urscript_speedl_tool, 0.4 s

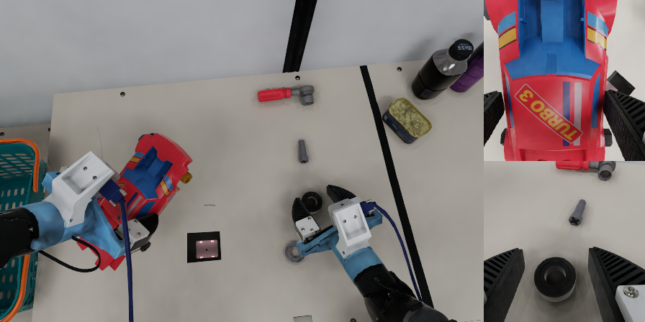R 144 674 157, -32 49 81, 93 0 37, 61. L -197 558 128, 37 84 40, 75 -1 -66, 94. Camera 723, -1 94 33, 100 1 0

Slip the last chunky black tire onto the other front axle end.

speedl(in_tool([0.000, 0.000, 0.000, 0.00, 0.00, 0.00]), a=5) # right
rq_move(96) # right
speedl(in_tool([0.000, 0.003, 0.001, -0.01, 0.00, 0.01]), a=5) # left
rq_move(113) # left
